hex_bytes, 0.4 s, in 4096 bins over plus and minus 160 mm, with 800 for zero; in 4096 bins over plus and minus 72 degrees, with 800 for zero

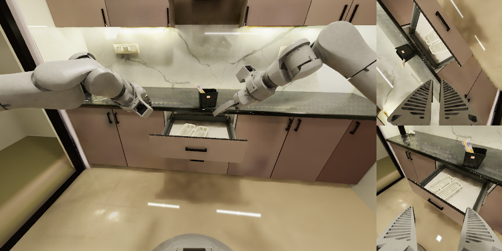R 173 289 630, -33 72 61, 88 0 48, 119. L -182 274 632, 11 59 80, -65 65 -39, 17. Base. Camera 503, 0 50 86, 100 0 0

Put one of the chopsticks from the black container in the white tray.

800800800800800800026800800800800800800DBA8F57C27F9
